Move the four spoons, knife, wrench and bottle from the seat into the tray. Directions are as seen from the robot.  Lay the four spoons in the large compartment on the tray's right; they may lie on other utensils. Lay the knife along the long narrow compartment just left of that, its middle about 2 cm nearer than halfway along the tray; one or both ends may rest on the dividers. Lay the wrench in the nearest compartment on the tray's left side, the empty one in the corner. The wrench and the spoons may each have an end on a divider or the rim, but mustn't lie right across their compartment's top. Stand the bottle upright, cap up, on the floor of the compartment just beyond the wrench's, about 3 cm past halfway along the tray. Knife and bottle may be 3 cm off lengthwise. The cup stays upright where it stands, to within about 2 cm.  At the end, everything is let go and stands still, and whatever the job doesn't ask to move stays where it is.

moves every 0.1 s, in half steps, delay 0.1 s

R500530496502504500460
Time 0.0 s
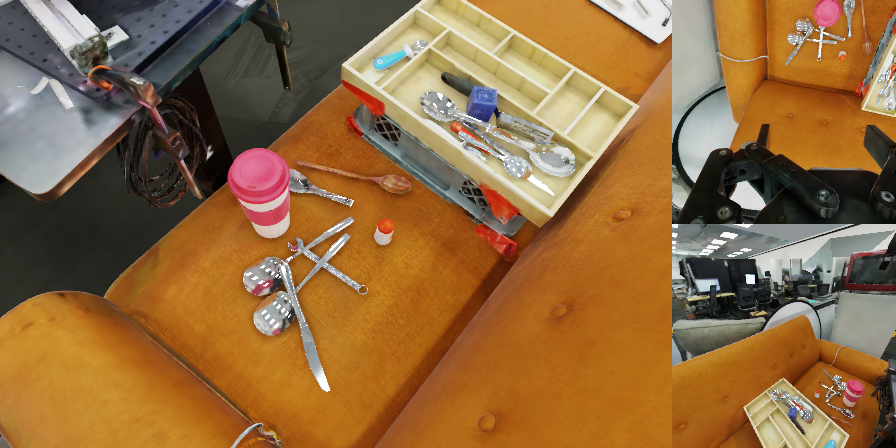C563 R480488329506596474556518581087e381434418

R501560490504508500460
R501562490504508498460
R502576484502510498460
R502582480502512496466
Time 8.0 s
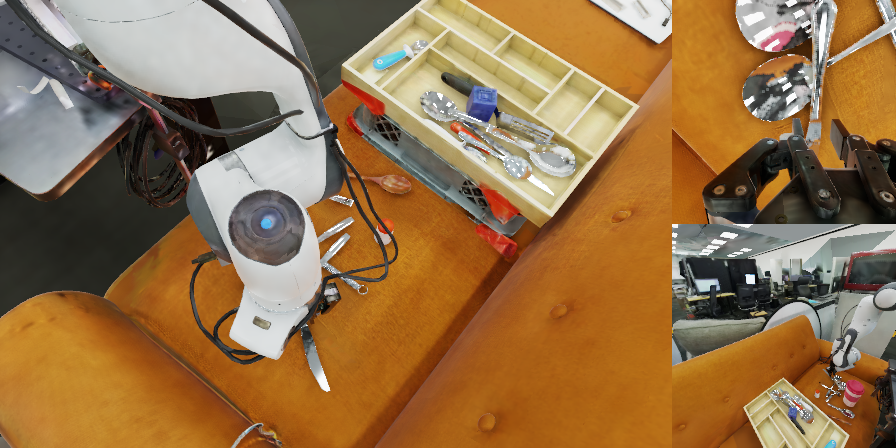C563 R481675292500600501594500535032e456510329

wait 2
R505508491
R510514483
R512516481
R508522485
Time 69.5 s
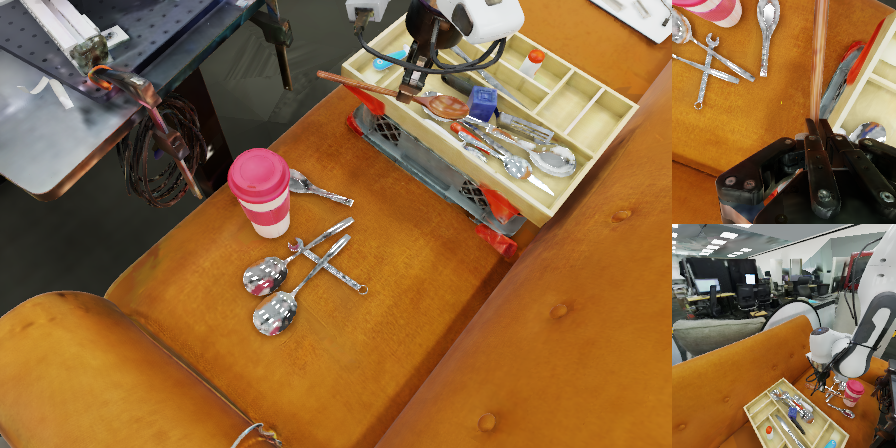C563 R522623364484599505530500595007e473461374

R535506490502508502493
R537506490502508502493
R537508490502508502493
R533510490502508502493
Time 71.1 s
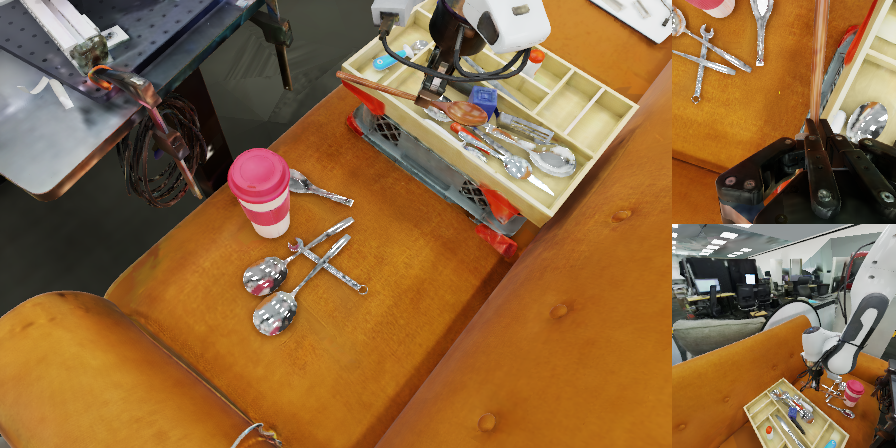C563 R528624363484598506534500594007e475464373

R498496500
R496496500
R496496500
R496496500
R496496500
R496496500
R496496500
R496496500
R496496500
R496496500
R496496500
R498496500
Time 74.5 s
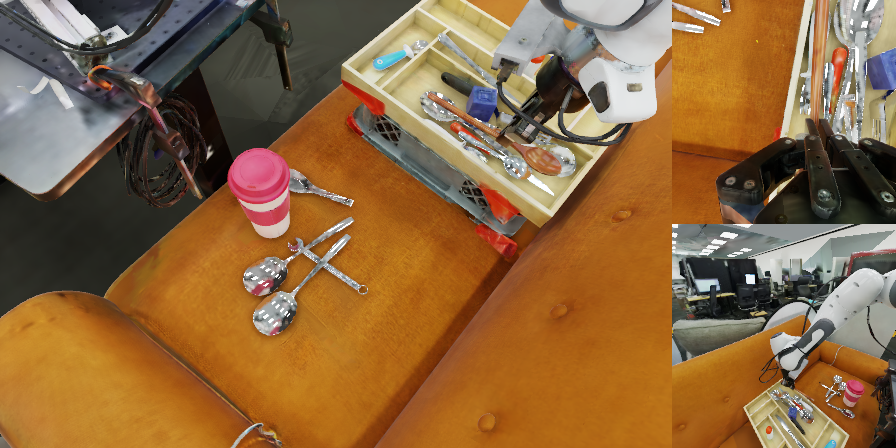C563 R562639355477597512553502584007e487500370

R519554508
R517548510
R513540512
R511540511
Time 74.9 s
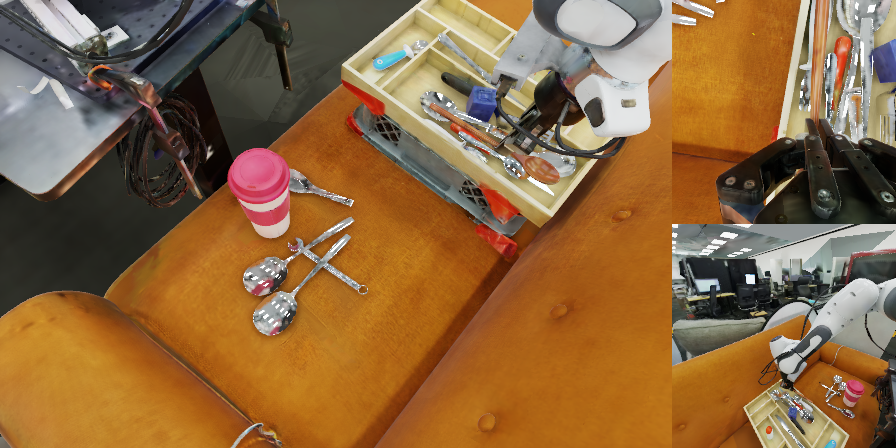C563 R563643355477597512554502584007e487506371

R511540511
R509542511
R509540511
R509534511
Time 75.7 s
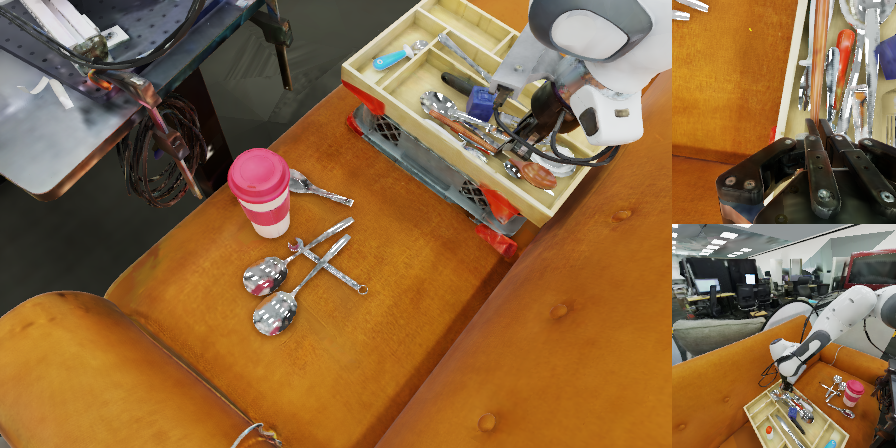C563 R564646355477597512554502584007e487510371

R507522511
R505520509
R506516503
R504508498
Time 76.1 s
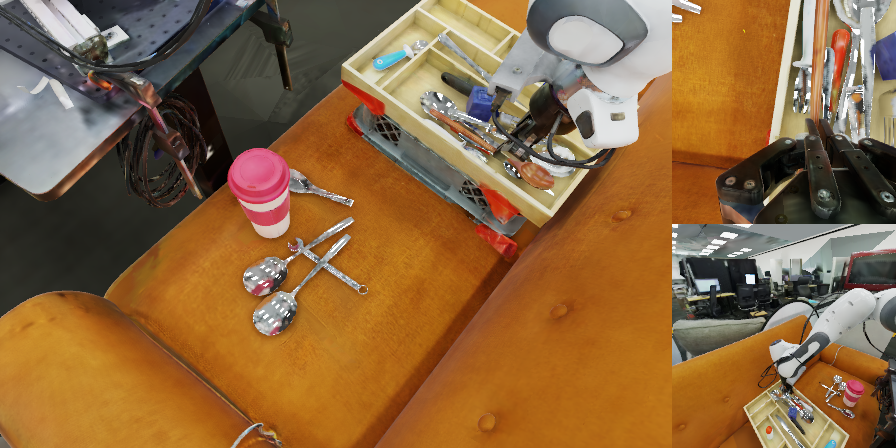C563 R564649356477596515555500583007e487512371

R502500496
R500496496
R500494498
R498496500
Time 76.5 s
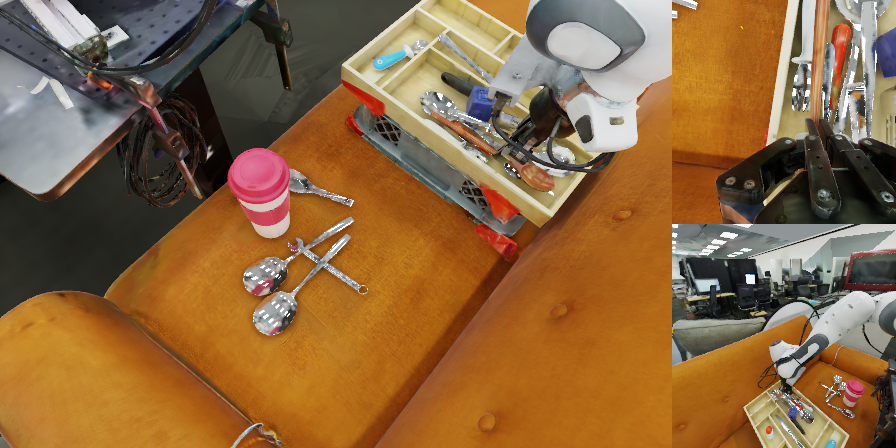C563 R565649356478596515555500584007e487514371

R496498500
R496498502
R496498502
R496498502
R496498502
R496498500
R496498500
R496498502
R496498502
R498498502
hold
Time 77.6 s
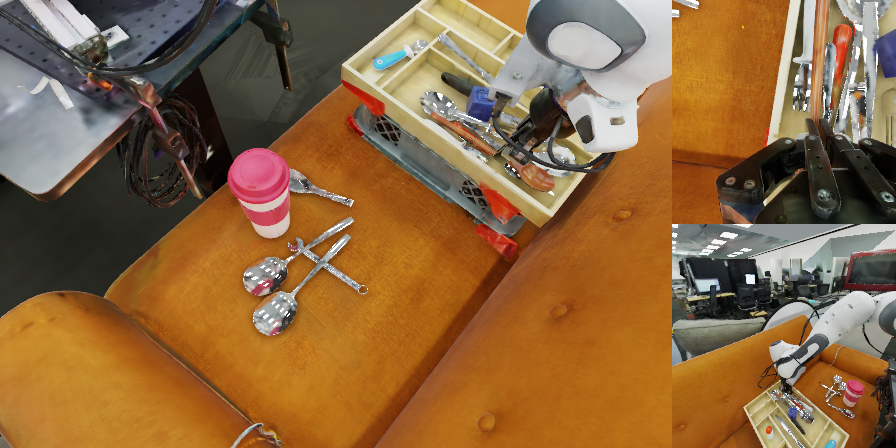C563 R565650356478596515554500584007e487514371

R500496500
R500496500
R500496500500500500514
R500496500500500500511
R500498500500500500511
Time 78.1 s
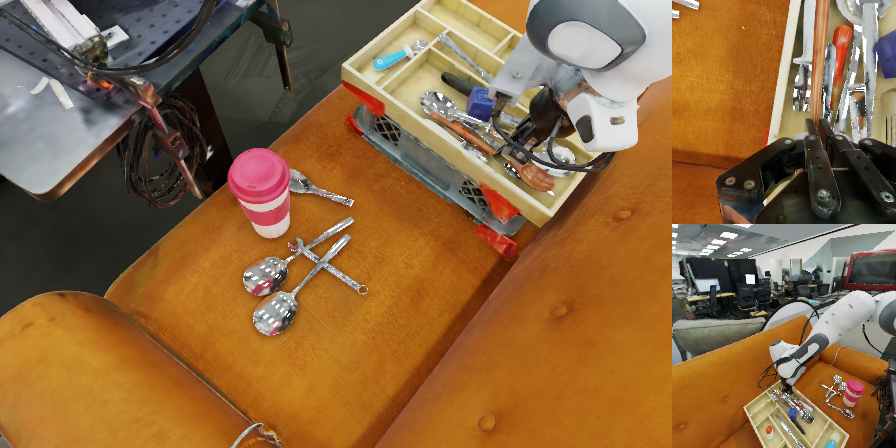C563 R565649356478596515554500584016e487514371

hold
hold
hold
hold
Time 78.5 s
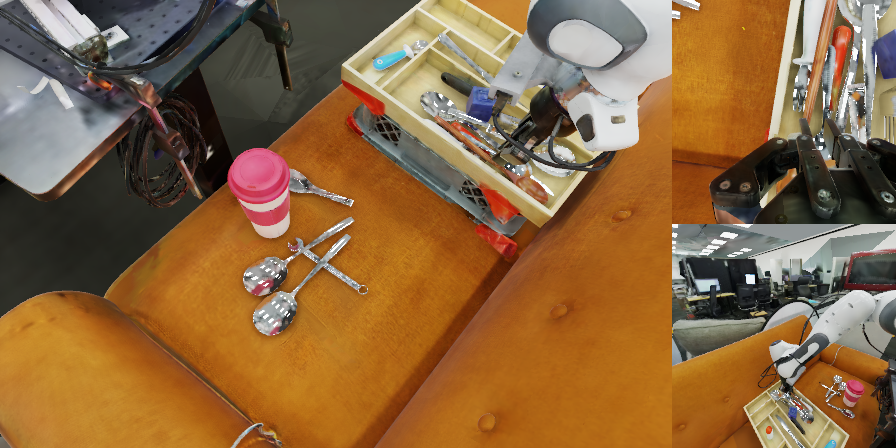C563 R564649356477596515554500584019e487513371

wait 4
R504472496
R509442491
R483408490500498502500
R453382489501496506500
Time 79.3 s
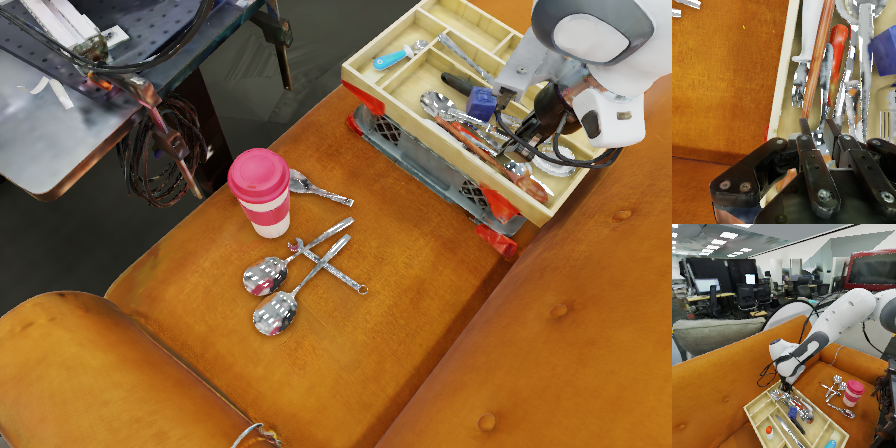C563 R566644355478597514554500584019e487508371

R419398483503494508511
R398422476505494509511
R386448473505492509508
R412472480504494504500
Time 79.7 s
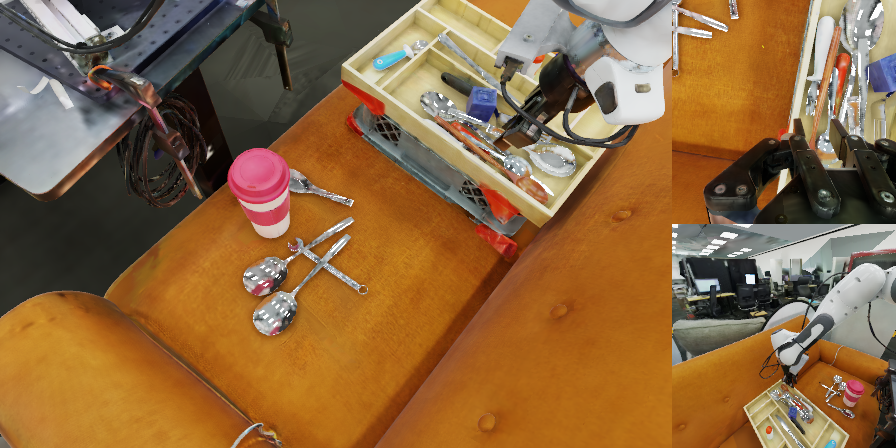C563 R555631352473595515552501585030e485493369

R420490481502494500500
R424502479500492498500
R418508475500492498500
R438506477500492498500
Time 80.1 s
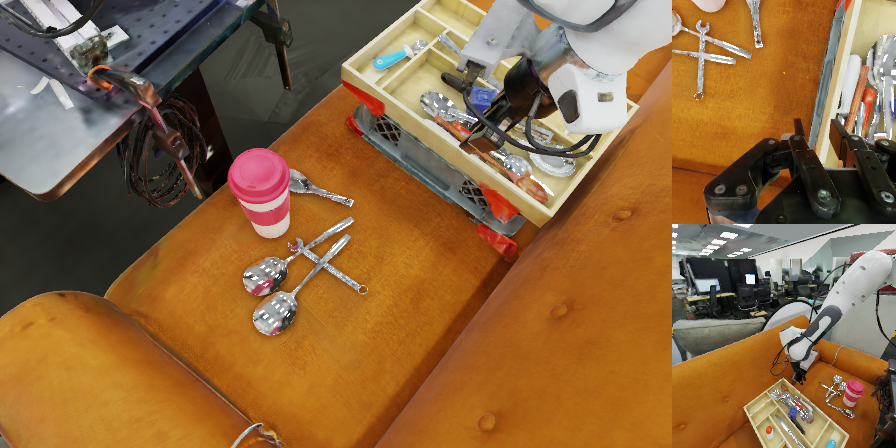C563 R542631349470594517551501586030e482485366

R440518481500492498500
R441530487500492498500
R435544489498490498500
R453538493498492498500
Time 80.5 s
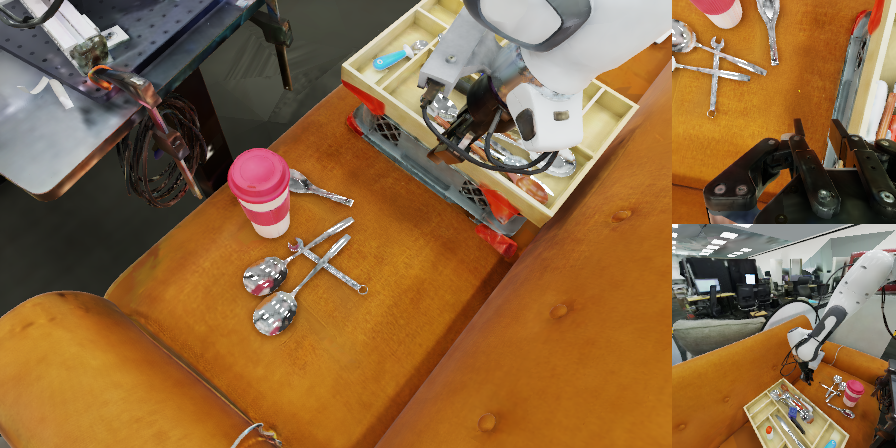C563 R531635346468593518549501587030e481483364

R458548497498490498500
R464558500500490498500
R461574504500490498500
R476570501498492496500
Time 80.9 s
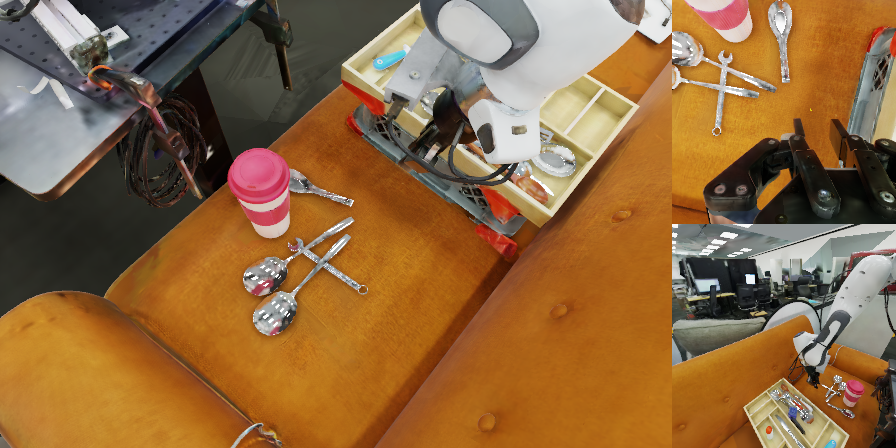C563 R522640347465592518547501588030e480484363

R474578501498492496500
R472582501500492496500
R468588502500490496500
R478574500500492496500
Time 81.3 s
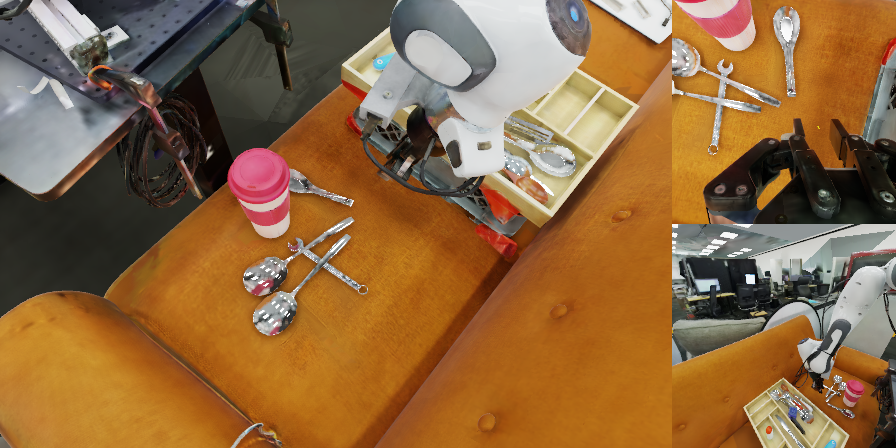C563 R514649349463591518546501589030e481489362

R476578501500492496500
R473582503500492496500
R472586503500490496500
R479576504500492496500
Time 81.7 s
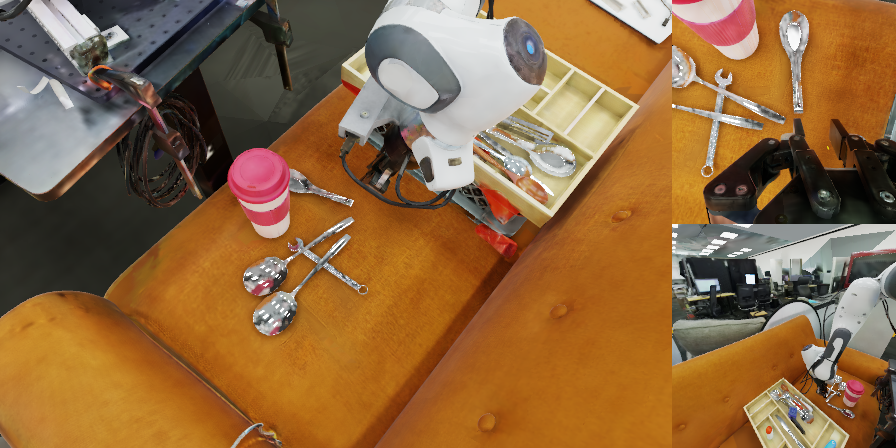C563 R507658350461591518544501590030e482495361

R484572502500492496500
R492564501500492496500
R498560498499492494500
R502556496499494494500
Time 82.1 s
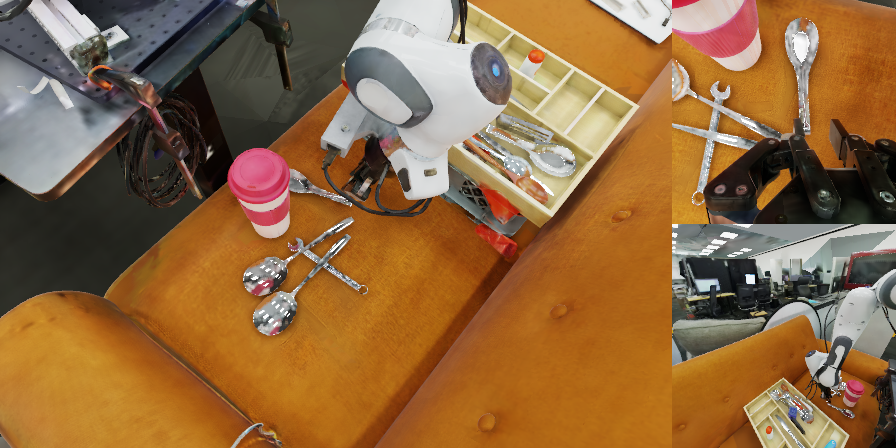C563 R501665352460590518542501591030e483500360

R507552495499494494500
R511548495501494494500
R513544493501494494500
R515544494499494494500
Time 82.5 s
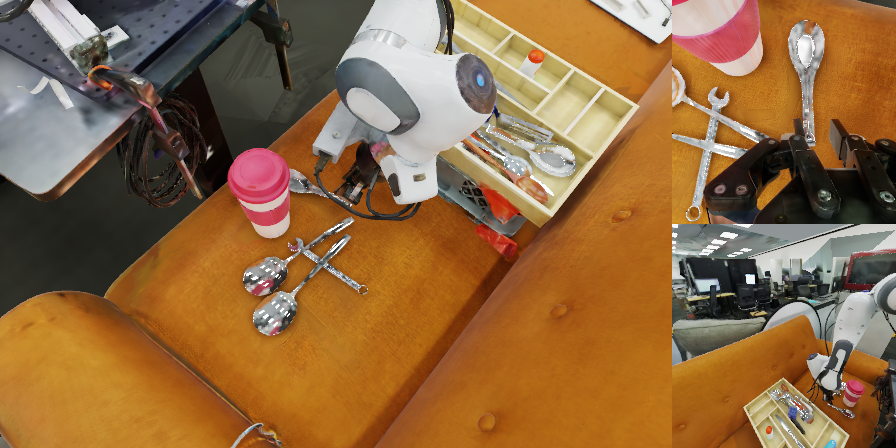C563 R498669352459589518541501591030e483503360

R515544494499494494500
R513544495499494494500
R517540496499496494500
R519534494499496492500
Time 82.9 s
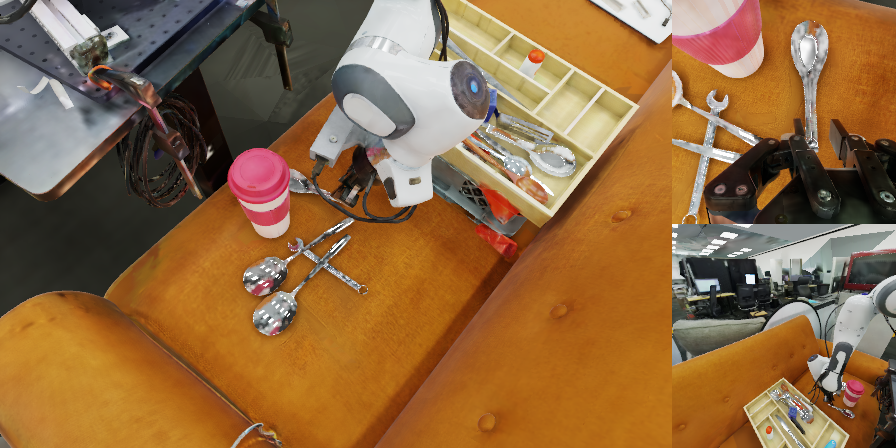C563 R497671352458589518541501591030e483504360

R523530493499496492500
R525528493499496492500
R525526495499496494500
R523526495499496494500
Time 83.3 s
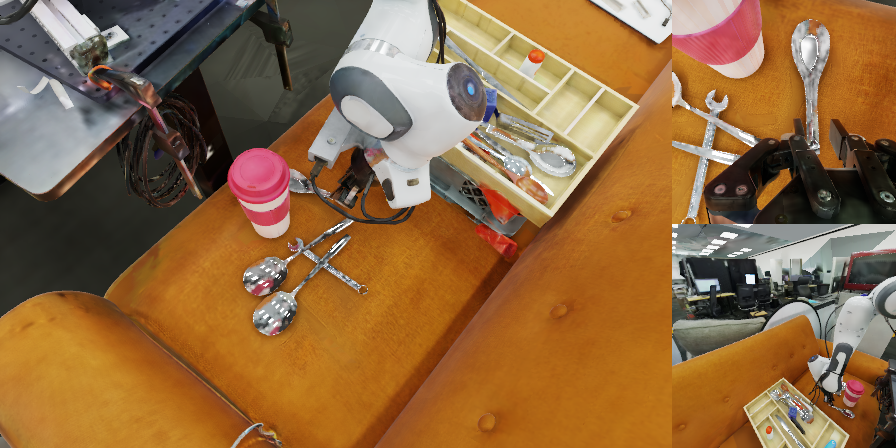C563 R497672352459590517541501591030e483506360

R518524498501496494500
R514520502
R510512503
R506504503
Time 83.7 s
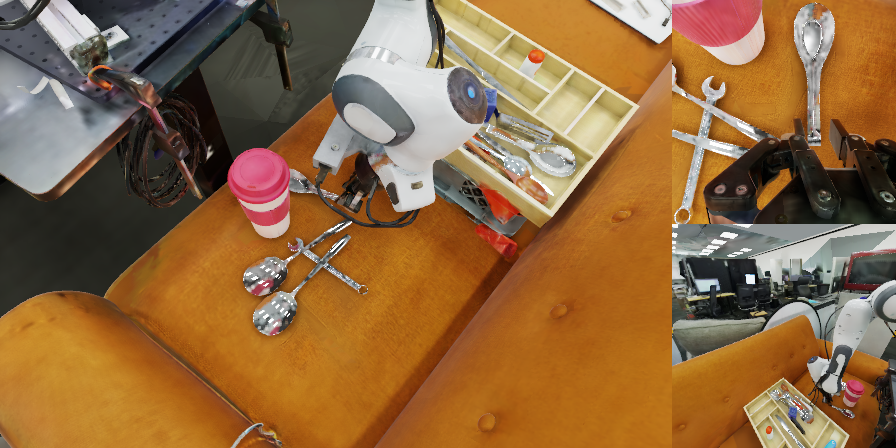C563 R499675351461591516539501592030e482508359

hold
R500494500
R498494500
R498494502
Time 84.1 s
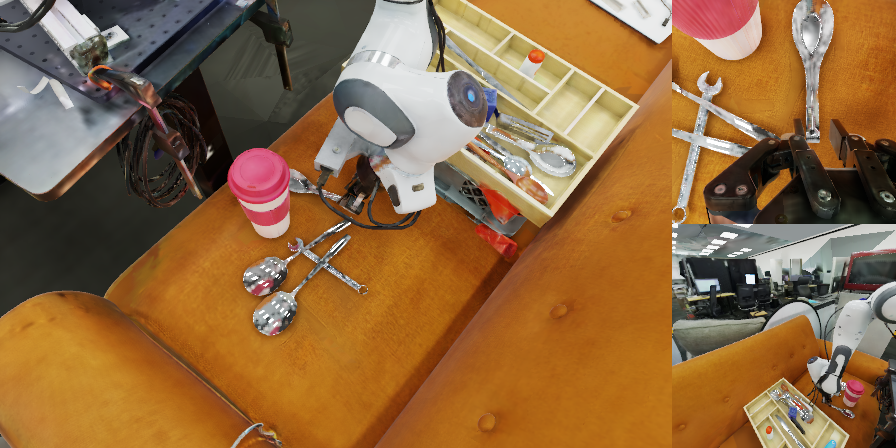C563 R500675351461591517539500592030e482509359

R498494502
R498494502
R498494502
R496494500
R496494500
R496494502
R496494502
R496494500
R496494502
R496494502
R498496500
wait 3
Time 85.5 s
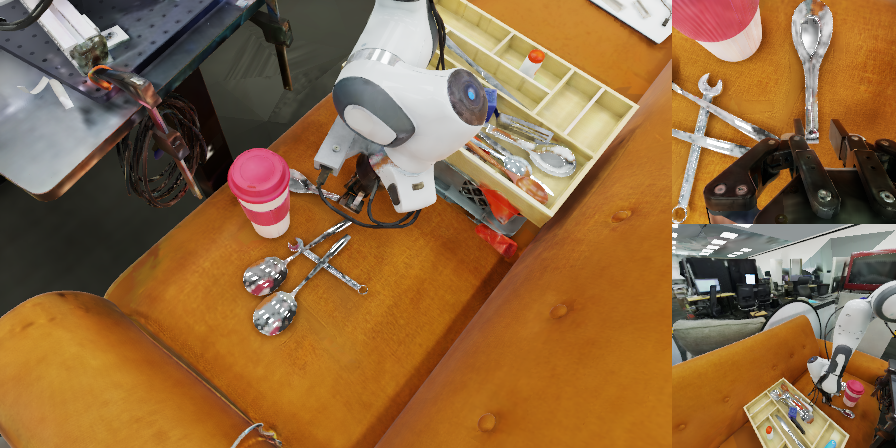C563 R500675352461591517539500592030e482508359

hold
R494510501
R492518503
R489524505
R492526503
R494530503
R494532501
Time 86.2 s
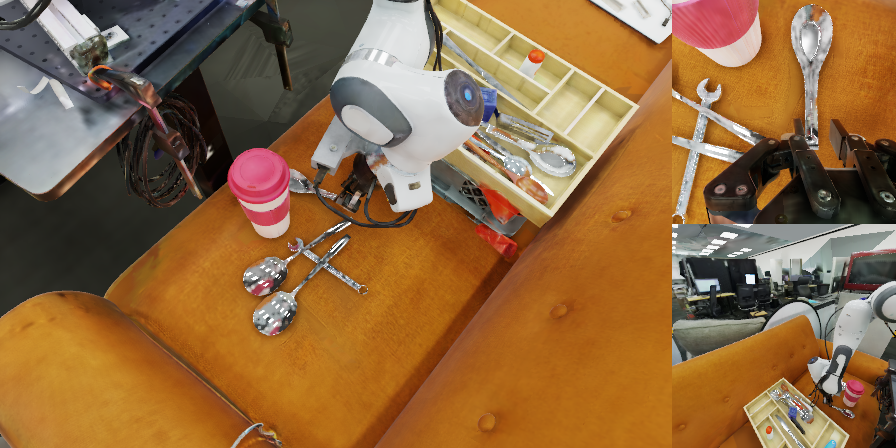C563 R498675353460590517539500592030e482509359

R498532500
R500532498
R504530496
R507530495
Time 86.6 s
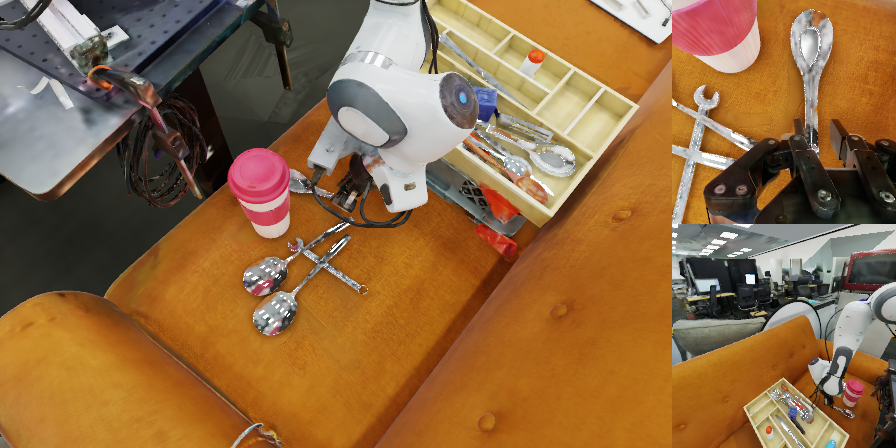C563 R496676353459590518539500592030e482510359

R507530495
R509530493
R509530493
R509528493
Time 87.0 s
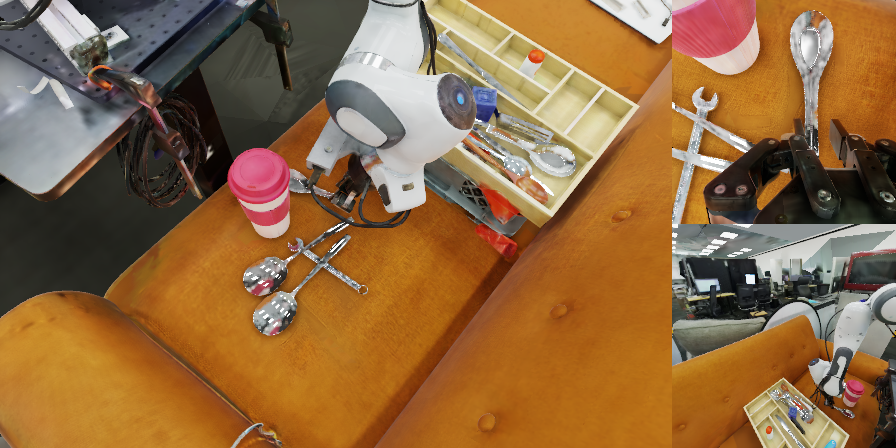C563 R496677354459590518539500592030e482510359

R511528493
R511528491
R509524493
R507518495
R504510496
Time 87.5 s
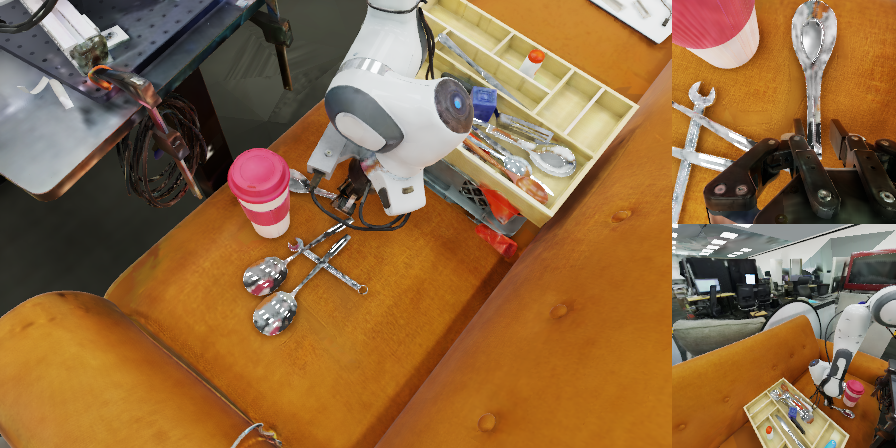C563 R497680353461590517539500592030e482512359

R502504498
hold
R500496500
R500494502
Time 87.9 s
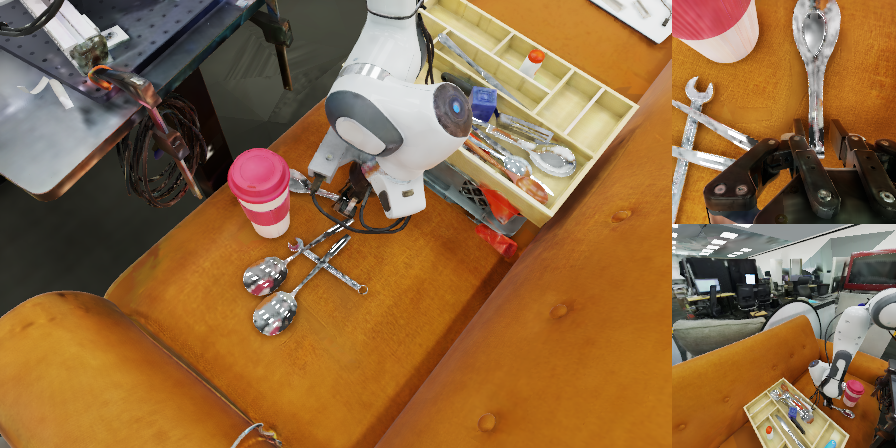C563 R497681352461591517539500592030e482514359

R498494502
R498494502
R498494502
R498494502
R498494502
R498494502
R498494502
R498494502
R498494502
R498496500
R496496500
R496496500
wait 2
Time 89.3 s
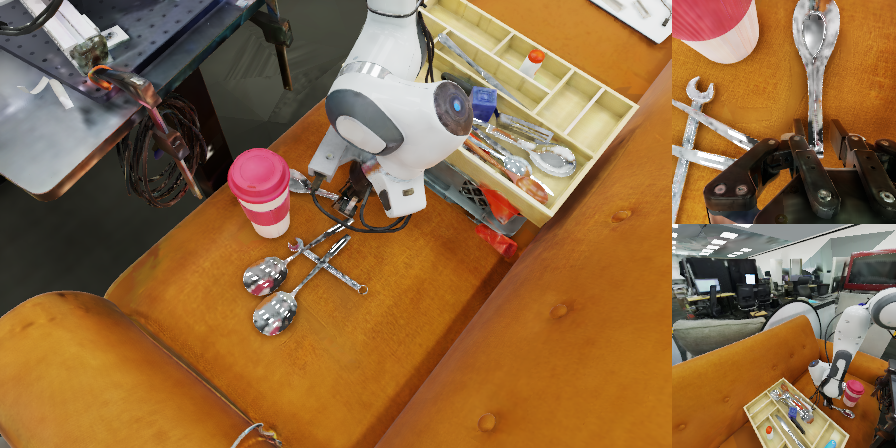C563 R497680353461591516539500592030e482513359

hold
hold
hold
R502502500500500500470
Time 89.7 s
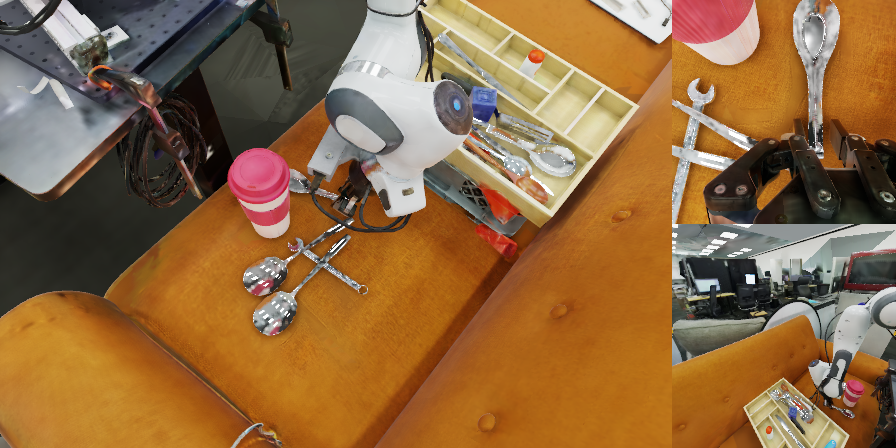C563 R497680353461591517539500592030e482513359

R502502500500500500470
R502502500500500500473
R502502500500500500482
R502502500500500500486
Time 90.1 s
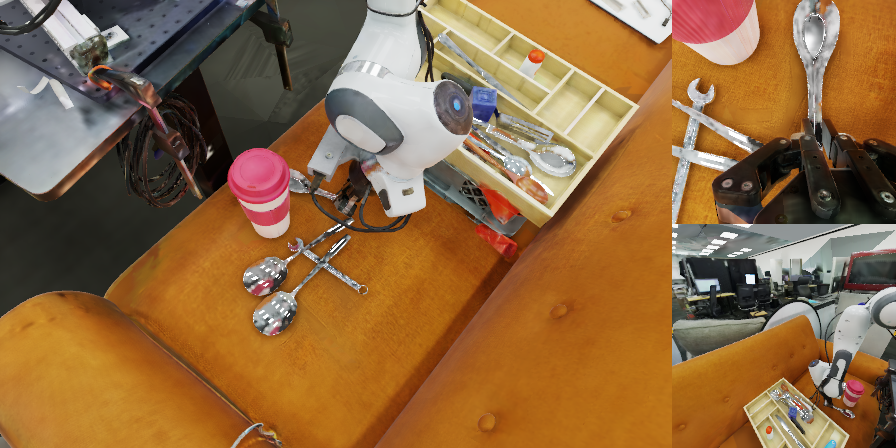C563 R497680353461591517539500592014e482513359

R502502500500500500486
R502502500500500500486
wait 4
R500480500
R500458500
R500428500
R496402502
R492370503
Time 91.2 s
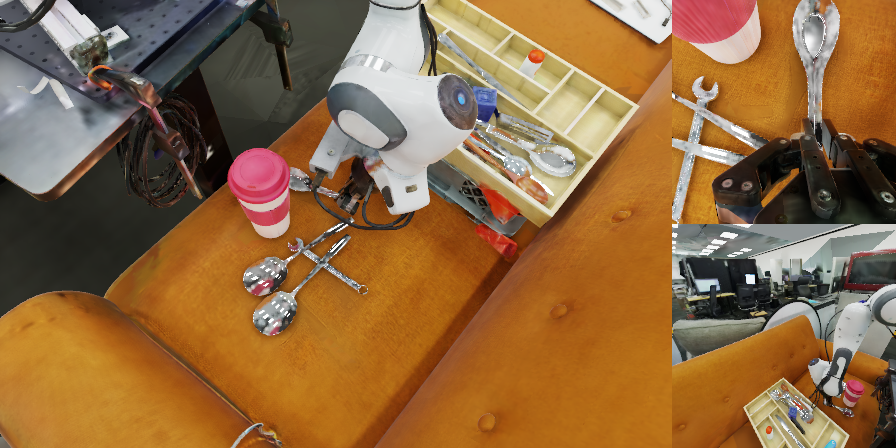C563 R499675352462591516539500592014e482507359

R487348507500504502490
R483334508502506502490
R481326512502508502490
R478324514502510502490
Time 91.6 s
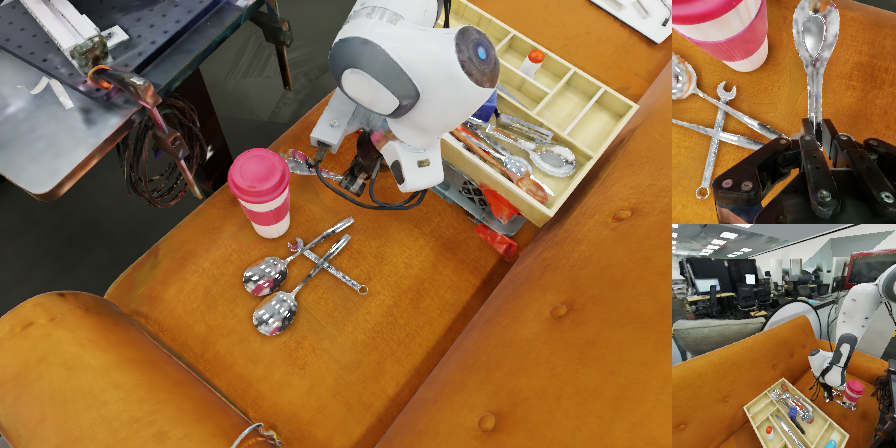C563 R500656351463592515538501592014e480490360

R478324516502512502490
R491328523502514502490
R507334531504516500490
R539354543504516500490
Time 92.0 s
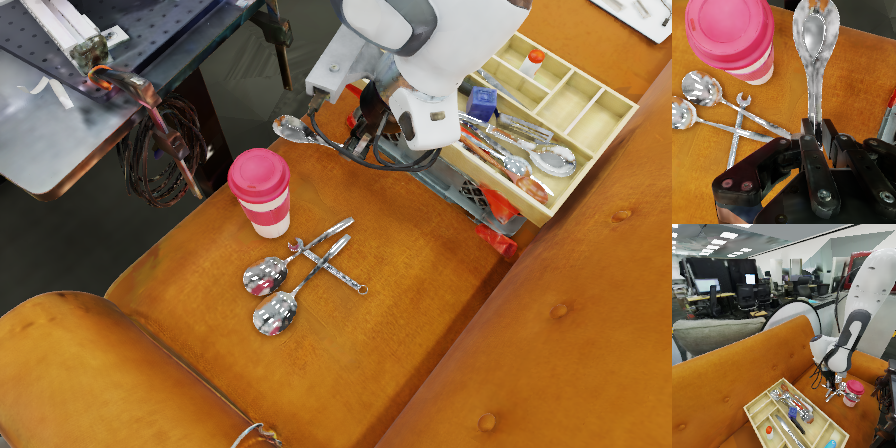C563 R501633351463592515541502591014e475471363

R567374550504516498490
R561414545502514500490
R546448535502512500490
R532476524502510502490
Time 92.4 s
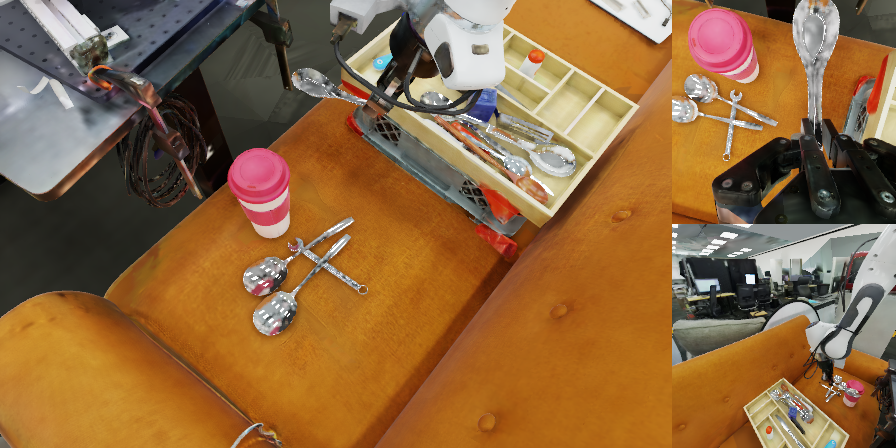C563 R510618357465592517545501589014e470460367

R524490517504508502490
R523494513504508502490
R523494513504508502490
R525494513504508502490
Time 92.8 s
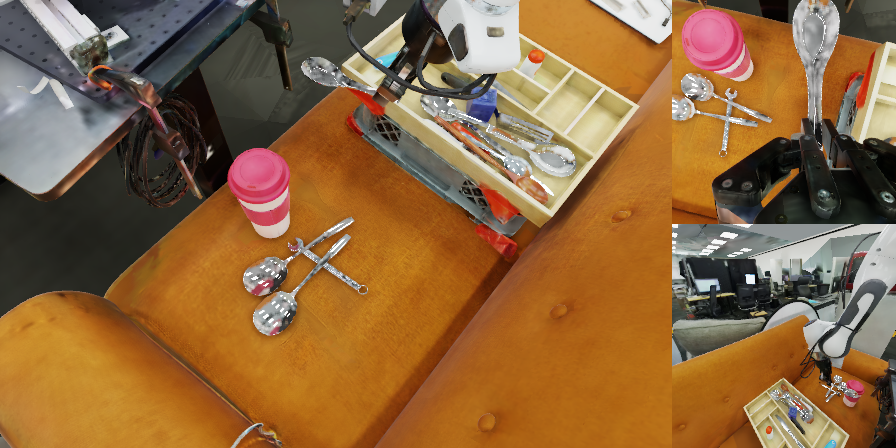C563 R513616358466592517547501589014e470459369

R526494515504506502490
R523496513504506502490
R517498512504506502490
R511500509504506502490
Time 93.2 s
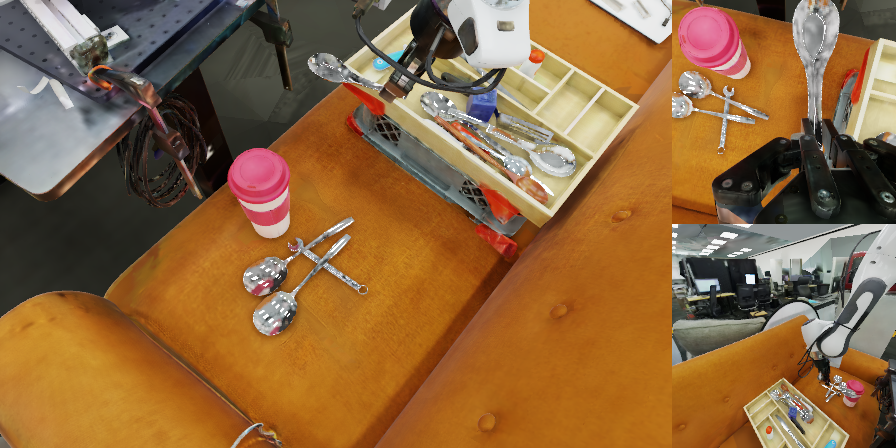C563 R515615359466592517547501588014e470459369

R509502509504506502490
R509502507504506502490
R509502507504506502490
R507502507504506502490
